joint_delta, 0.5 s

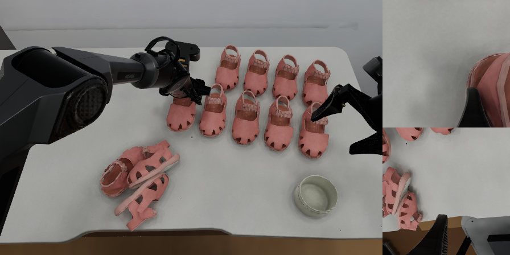R joints -14 94 -44 37 53 -11, 269 -256 226, 10 47 -88, -45 -76 -46, 96. L joints -32 143 -95 26 19 -40, 478 27 91, 46 -15 -87, -28 -96 2, 54. Camera -8 24 712, 52 -1 -86, -3 -100 0

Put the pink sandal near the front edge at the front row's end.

R500500500500500500501 L527601359428524598459
